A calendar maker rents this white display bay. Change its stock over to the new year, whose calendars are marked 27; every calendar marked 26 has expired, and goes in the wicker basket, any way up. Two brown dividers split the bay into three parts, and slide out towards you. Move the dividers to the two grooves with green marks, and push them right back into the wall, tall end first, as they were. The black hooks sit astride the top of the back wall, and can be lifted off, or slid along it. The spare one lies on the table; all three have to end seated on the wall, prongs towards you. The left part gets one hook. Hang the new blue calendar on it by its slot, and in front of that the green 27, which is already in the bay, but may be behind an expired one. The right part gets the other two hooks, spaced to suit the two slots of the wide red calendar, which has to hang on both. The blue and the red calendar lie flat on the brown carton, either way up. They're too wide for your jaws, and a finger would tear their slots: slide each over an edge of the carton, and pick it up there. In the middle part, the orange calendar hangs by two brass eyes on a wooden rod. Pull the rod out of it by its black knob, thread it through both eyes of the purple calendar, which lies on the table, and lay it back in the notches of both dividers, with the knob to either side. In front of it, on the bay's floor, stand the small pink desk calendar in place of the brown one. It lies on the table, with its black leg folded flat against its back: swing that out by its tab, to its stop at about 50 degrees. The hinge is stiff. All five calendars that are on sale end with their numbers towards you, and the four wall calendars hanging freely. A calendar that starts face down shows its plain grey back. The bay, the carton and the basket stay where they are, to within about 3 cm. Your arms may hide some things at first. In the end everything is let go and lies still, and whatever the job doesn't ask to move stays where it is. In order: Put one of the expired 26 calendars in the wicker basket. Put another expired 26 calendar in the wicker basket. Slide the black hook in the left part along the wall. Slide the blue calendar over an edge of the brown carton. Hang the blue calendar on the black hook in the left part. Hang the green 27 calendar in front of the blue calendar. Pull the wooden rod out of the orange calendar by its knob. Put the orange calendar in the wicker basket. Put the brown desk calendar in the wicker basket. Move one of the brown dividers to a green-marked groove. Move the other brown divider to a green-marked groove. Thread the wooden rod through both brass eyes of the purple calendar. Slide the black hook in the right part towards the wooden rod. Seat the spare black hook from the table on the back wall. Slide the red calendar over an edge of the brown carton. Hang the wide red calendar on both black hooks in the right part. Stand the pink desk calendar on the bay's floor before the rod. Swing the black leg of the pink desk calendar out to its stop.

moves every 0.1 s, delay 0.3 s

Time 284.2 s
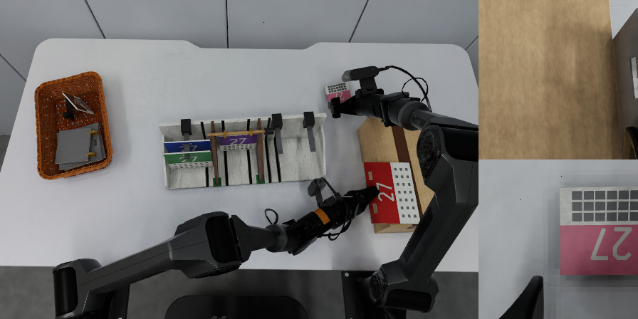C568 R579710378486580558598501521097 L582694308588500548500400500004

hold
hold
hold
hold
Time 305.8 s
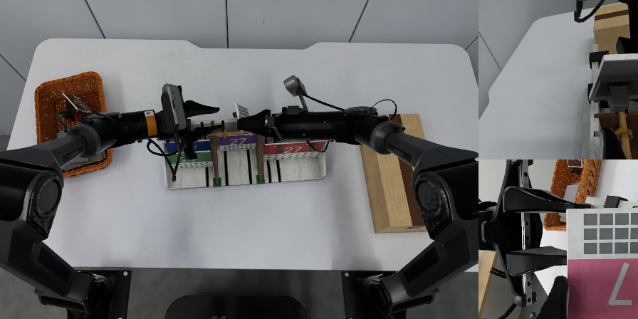C568 R505666337408536519540586531071 L491664341591529529522525406032

hold
L504500502
L508500504
L513501506500499501500
L514503507
L511505507499498502500
L508506507499498502500
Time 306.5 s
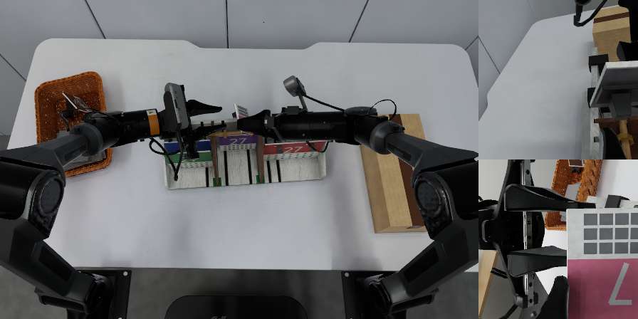C568 R505666337408535519540586531071 L494664341592528528521525405032

L506506506
L506506506
L505505506
L505505506
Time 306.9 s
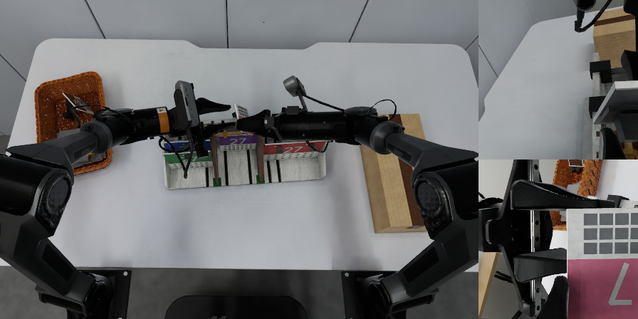C568 R505666337408535519540586531071 L498664343592529528521524405032

L505505506
L503505505
L501504504
L500502503
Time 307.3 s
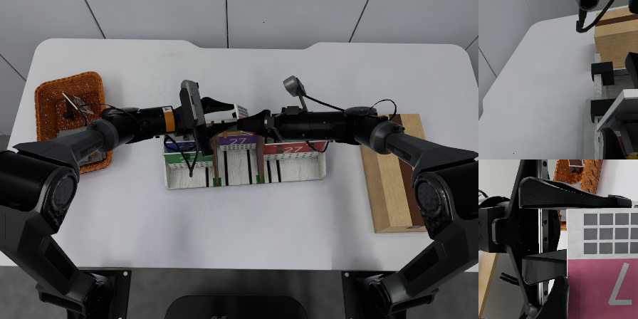C568 R505666337408535519540586531071 L500665344592529528522524405032

L500501502
L500501502501498501467
L500501502501498501467
L499501502501499501483
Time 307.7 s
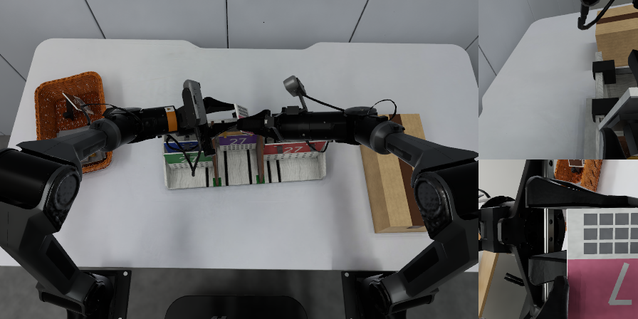C568 R505666337408535519540586531071 L501666344591529528522523405032

L499501501501500501488
L499501501501499501488
L499501501501499501488
hold
